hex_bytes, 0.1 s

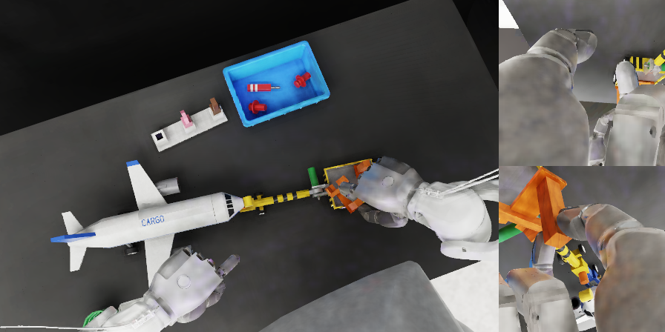R 201 884 112, -11 99 -6, 57 1 -82, 10, tips -38 -90 191, -35 -106 191, -19 -80 96, 0 -82 92, 20 -87 81. L -44 863 -20, 33 94 10, 38 -23 90, 26, tips -43 83 195, -40 115 196, -17 78 100, 1 80 93, 21 83 84. Camera 998, 0 98 20, 100 0 0

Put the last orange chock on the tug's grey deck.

81A7EC80180D7EC875FFF800800800800800800800800800800800800800800800800800800800800800B3A800800800800800800800800800800800800800800800
